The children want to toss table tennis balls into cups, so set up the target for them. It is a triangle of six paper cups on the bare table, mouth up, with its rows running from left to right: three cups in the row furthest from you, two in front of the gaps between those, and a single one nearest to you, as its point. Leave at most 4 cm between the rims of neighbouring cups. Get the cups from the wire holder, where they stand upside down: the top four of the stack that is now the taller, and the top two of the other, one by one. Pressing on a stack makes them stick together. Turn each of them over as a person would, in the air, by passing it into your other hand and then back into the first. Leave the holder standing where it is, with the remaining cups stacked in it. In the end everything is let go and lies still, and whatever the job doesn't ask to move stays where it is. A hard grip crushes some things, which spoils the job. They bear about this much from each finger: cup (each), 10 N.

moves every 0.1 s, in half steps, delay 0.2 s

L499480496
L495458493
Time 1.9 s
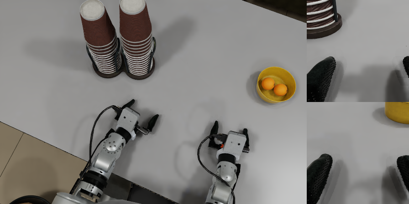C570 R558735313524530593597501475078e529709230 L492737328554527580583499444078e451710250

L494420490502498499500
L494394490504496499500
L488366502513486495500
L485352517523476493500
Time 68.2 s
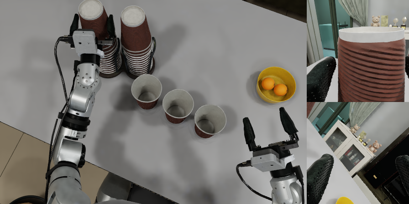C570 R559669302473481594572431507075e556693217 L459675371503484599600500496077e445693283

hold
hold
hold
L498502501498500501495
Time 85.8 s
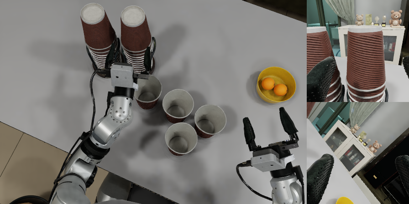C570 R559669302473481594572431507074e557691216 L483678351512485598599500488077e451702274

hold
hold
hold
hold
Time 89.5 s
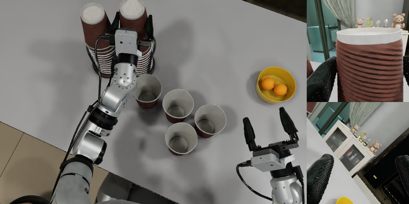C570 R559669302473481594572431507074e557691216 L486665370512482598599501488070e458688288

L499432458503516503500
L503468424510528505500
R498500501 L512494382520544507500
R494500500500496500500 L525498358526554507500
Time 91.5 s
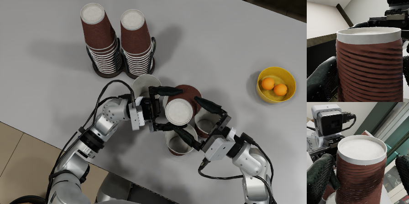C570 R513668303419492558550440562074e558689233 L517673306591460488514556418070e447699276

R485502510 L494498507
R491502505 L495498504
R494500502 L497498503
R494500502
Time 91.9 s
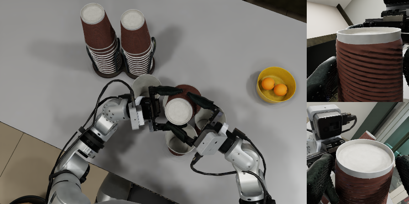C570 R511668304419493558550441563074e557689235 L516672306591459489514555418070e447699276

R494500502
R494500502
hold
hold
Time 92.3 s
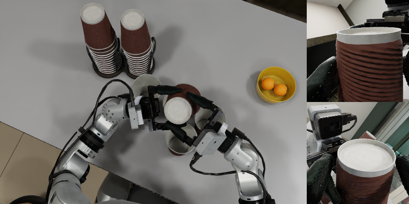C570 R510668304419493558550441563074e557689235 L516672306590459489515554417070e447699276

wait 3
R500500500500500500495
R500500500500500500495
R502500499500500500495
R500500500500500500495
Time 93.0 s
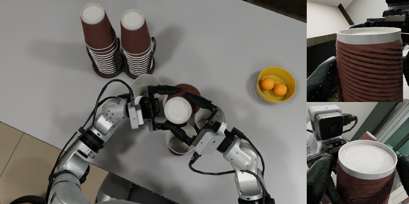C570 R510668304419493558550440563071e557689236 L516672306590459490515554417070e447700276

R500500500500500500495
R500500500500500500495
hold
hold
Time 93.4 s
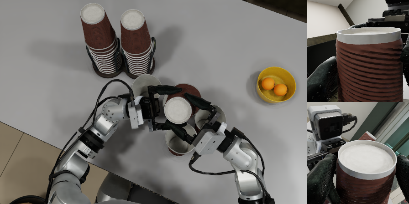C570 R510668304419492558550440563066e557689236 L516672306590459489515554417070e447700276

hold
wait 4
L494502500502500499508
L489504500502500499508
R503500501 L467510502500500500506
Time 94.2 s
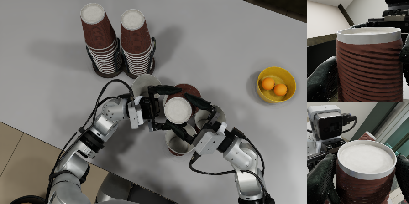C570 R510668304418493557549440563065e557689236 L516672306590459489515555418075e445700275

L444516504
R503502501510502492500 L432518507493500505500
R503504501517502483500 L434514506490500508500
R503510501537504462500 L456504508476504520500
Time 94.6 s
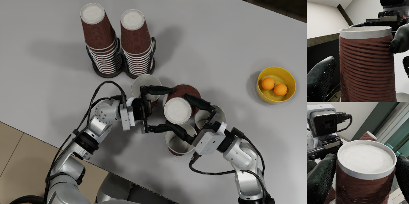C570 R510668304419493558549439562065e557689236 L508675306591460489514554417078e441699274

R505514502552504446500 L476498509462506530500
R505518502566504432500 L491494510453508535500
R507518502572504425500 L495496510448508537500
R504522500573504423500 L498498511447508540500
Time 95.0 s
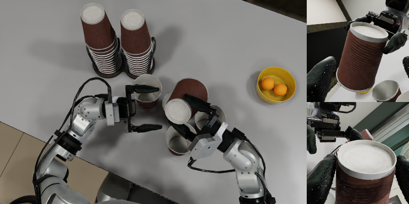C570 R511671305420501559526410536065e557689236 L502675307596474492502538408078e432693274

R506520500573504423500 L498496511447508540500
R509518501574504424500 L502496512447508540500
R510518503573504423500 L506496510447506540500
R510518505573504423500 L510498509447506542500
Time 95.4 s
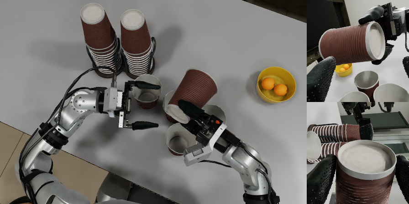C570 R511674305423509563488401499065e557688236 L502674308599492490491513401078e427684278

R508516503575504422500 L510502509446506542500
R507516502574504424500 L508504514446504542500
R510516503572504425500 L506506515444502543500
R510512503562504438500 L515508511454502537500
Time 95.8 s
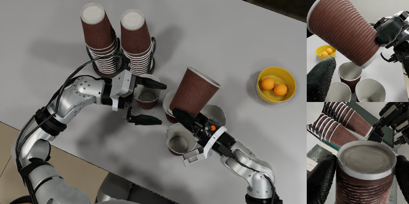C570 R513677306429513570447425460065e557689235 L506672308598511483485483403078e430675285

R508506503551504448500 L524510508462500530500
R505500502530504471500 L540512504477498518500
R500500500514502486500 L546510504487496509500
L546506502493496503500
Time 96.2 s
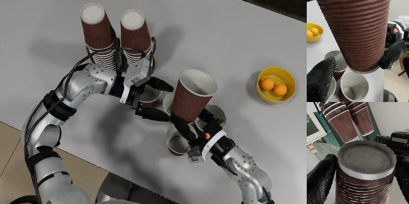C570 R514679307435512575428460444065e556691233 L511673308594524476487461409078e437670291

L538502505496494501500
L526500505498494501500
Re510488494 L519496505
Re510486494 L507494508
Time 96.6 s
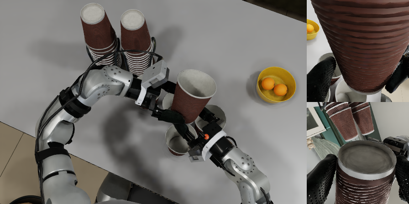C570 R514679307435512575427462443065e557690233 L519675306594525475488458410078e443670293

L503494507
R496494500 L497494510
L497494510
L499492509
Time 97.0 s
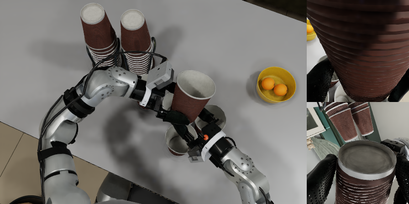C570 R514680306435512575427462443065e558689232 L520675306594525476488458410078e444671293

L499492509
L498494507
L497496503
L499496503
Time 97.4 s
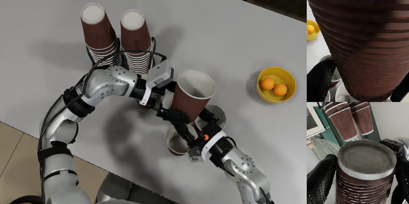C570 R514679306435511575427462443065e558689232 L520675307594525477489457410078e444670294

hold
hold
hold
L500500500502500499495
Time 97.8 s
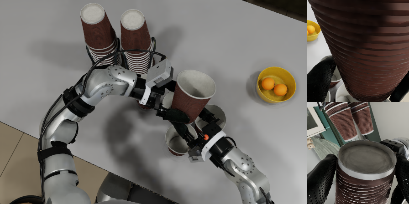C570 R514679306435512575427462443065e558689232 L520674307594525477489457410078e444670294

L500500500502500499495
L500500500502500499495
L498500501500500500495
hold
hold
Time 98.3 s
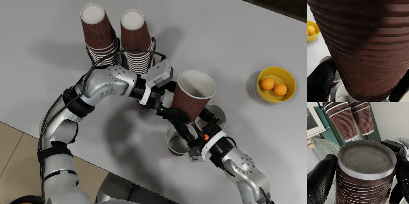C570 R514679306435512575427462443065e558689232 L520674307594525476489458410071e444670294

hold
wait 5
R506500493500500500510
R512498487500500500510
R531490469500500500507
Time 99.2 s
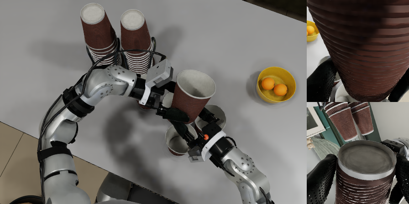C570 R514679306435512575427462443068e558688231 L520674307594525477489458410071e444670294

R546484452 L503502497
R573476457501508515500 L492506495504496500500
R590468467503516529500 L481512495509490501500
R624460493505532552500 L446526487523474498500
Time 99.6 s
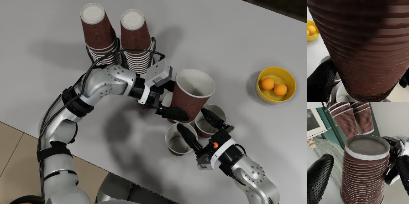C570 R522679299436512576427461444074e560687224 L519675308594526479491458410071e441672292

R652458510505544564500 L421532479532462494500
R660458520503548576500 L401538472545452494500
R657462519499546580500 L404528468552450491500
R612476513487528584500e501500502 L426540479550450491500
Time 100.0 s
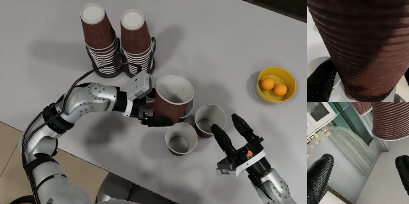C570 R544673300453492588434437459074e560687217 L505686307595530505515470406071e428678280

R569488506480510587500 L446550493550450491500
R527494503475492591500 L473576508542452492500
R509500501474484594500 L485604512532454499500
R499502498472482594500 L507622512522468502500
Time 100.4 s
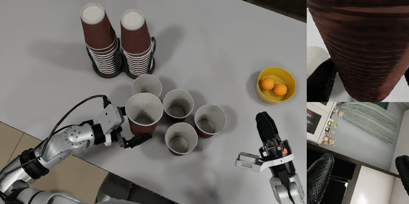C570 R559669302471482594469409473074e559688217 L492699305588522542545490411071e418686259

R499502498472482594500 L514634509513478506500
R499502498473482596500 L524626508504492505500
R497500499473480596500 L530614506
R496502500473480596500 L525586499
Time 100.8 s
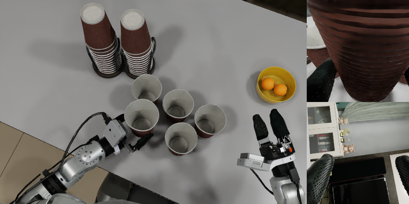C570 R559669302473481594525404488074e559689217 L493719310578517560561499421071e425698251

R496502500472480594500 L518566491
R495504498481486563500 L512538487
R495504498490492530500 L511522485
R497502497498498507500 L511510485
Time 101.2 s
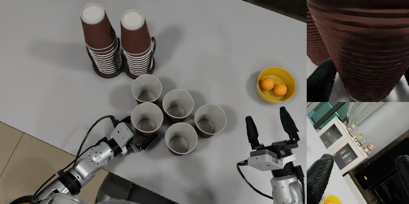C570 R559669302473481594570429505074e558690216 L495730313578518560561500421071e432703252

L512504482
L512504482
L512504482
L512504482
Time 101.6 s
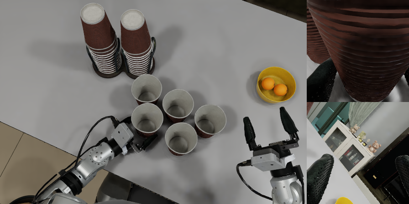C570 R559669302473481594572431506074e558690216 L495731313578518560561500421071e432704252

L509504486
L505502490
L502502495
hold
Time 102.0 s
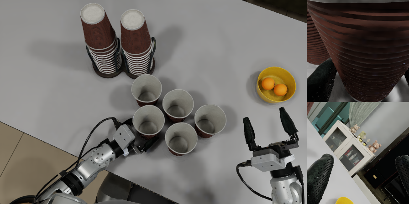C570 R559669302473481594572431506074e558690216 L496731311579518559560499420071e433704252

hold
hold
L492500495500500500507
L485498489500500500507
L465490475502500499505
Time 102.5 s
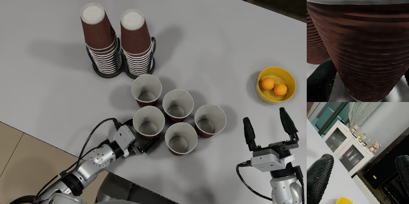C570 R559669302473480594572431506074e558690216 L496732310579518558559499419073e432703250

L449480468
L442452467
L447424469505498496500
L453386484506492493500
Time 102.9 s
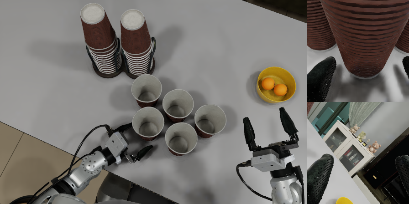C570 R559669302473480594572431506074e558690216 L488731304579521557559499419077e426699246

L461364498508486493500
L461358537517464487500
L457364568524444484500
L449378597526430484500
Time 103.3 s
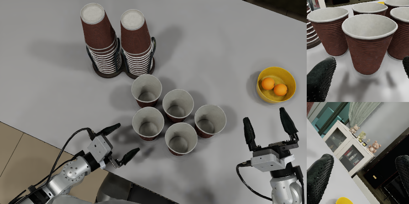C570 R559669302473480594572431506074e558690216 L481712302575517564565501424077e418691242

L444392605525428486500
L442408621522436490500
L437424631518442491500
L432436640514444492500
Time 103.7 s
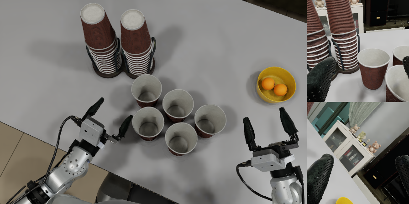C570 R559669302473480594572431506074e558690216 L473691320545497589590504456077e420693248

L427446644512444491500
L433456626510450492500
L439462609508456493500
L456478564506472498500
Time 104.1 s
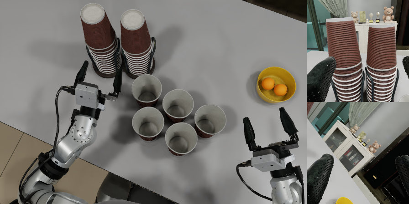C570 R559669302473480594572431506074e558690216 L464679344517486598599501483077e428697263

L473492530503484501500
L484496508501494502500
L489490504
L491490504
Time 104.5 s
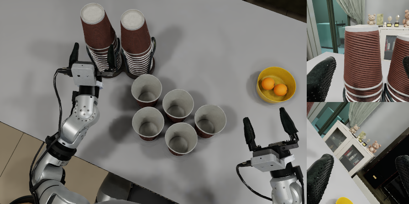C570 R559669302473480594572431506074e558690216 L460678352506485599600500494077e432697270

L491488504
L493490503
L496490501
L498494501
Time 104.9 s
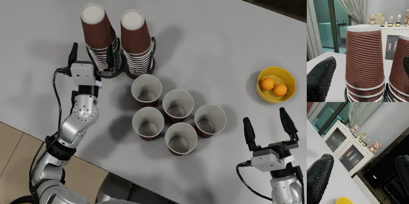C570 R559669302473480594572431506074e558690216 L459678352505485599600500495077e432697270

L498496501
hold
hold
hold
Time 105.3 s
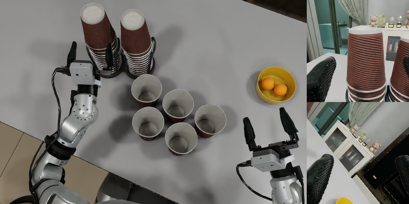C570 R559669302473480594572431506074e558690216 L459677352504484599600500495077e433696272

hold
L498504529
L499508558
L498512574
L500518573
L501516559
L502514551
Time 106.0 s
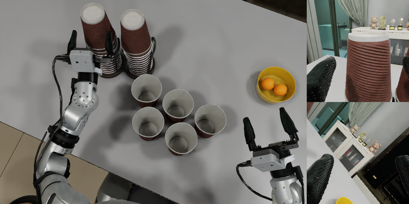C570 R559669302473480594572431506074e558690216 L458677363504483598600499496077e436694277

L504512537
L505508530
L506508517
L507506508
